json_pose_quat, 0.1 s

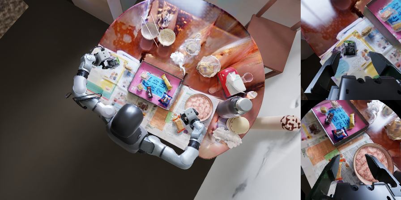R 269 -218 132, 33 57 -75, 89 -44 6, 63. L 266 360 125, 46 -29 -84, -57 -82 -3, 72. Camera 87 -80 1320, 10 7 -99, 56 -83 0
{"right": {"position": [0.269, -0.218, 0.132], "rotation": [0.161, -0.790, -0.502, -0.313], "gripper": 0.063}, "left": {"position": [0.266, 0.360, 0.125], "rotation": [0.072, 0.914, -0.288, 0.275], "gripper": 0.072}}

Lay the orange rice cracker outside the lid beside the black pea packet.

{"right": {"position": [0.259, -0.225, 0.124], "rotation": [0.166, -0.792, -0.496, -0.314]}}
